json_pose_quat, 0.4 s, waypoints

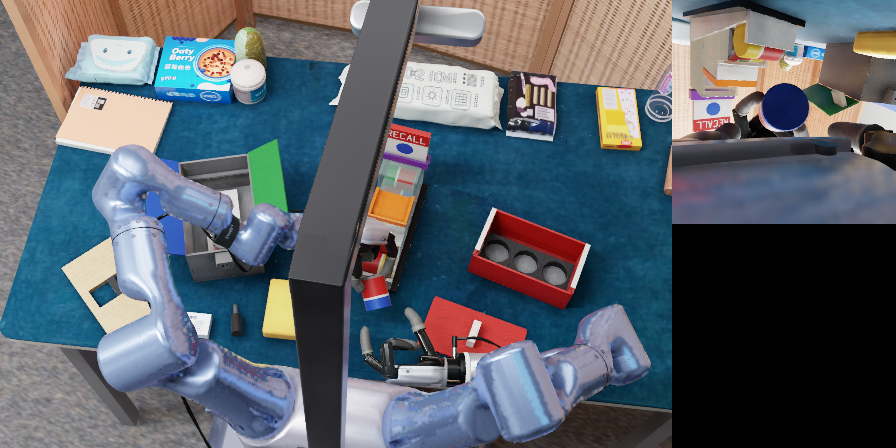R 220 -58 107, 86 50 -10, -51 85 -15, 68, tips -23 62 137, -29 148 136, -29 83 76, -47 87 73, -63 88 64. L 295 -20 120, -65 -36 -67, 71 -60 -38, 47, tips 33 76 136, 38 141 134, 36 85 76, 53 87 71, 71 91 66. Camera -339 -48 1463, 48 7 -87, 15 -99 0
{"right": {"position": [0.220, -0.058, 0.107], "rotation": [0.661, -0.247, 0.698, 0.124], "gripper": 0.068, "thumb": [-0.023, 0.062, 0.137], "index": [-0.029, 0.148, 0.136], "middle": [-0.029, 0.083, 0.076], "ring": [-0.047, 0.087, 0.073], "little": [-0.063, 0.088, 0.064]}, "left": {"position": [0.295, -0.020, 0.120], "rotation": [0.006, -0.795, -0.450, 0.407], "gripper": 0.047, "thumb": [0.033, 0.076, 0.136], "index": [0.038, 0.141, 0.134], "middle": [0.036, 0.085, 0.076], "ring": [0.053, 0.087, 0.071], "little": [0.071, 0.091, 0.066]}}

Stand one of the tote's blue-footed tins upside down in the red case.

{"right": {"position": [0.261, -0.036, 0.101], "rotation": [0.658, -0.246, 0.701, 0.122], "gripper": 0.065}, "left": {"position": [0.296, -0.019, 0.120], "gripper": 0.020}}
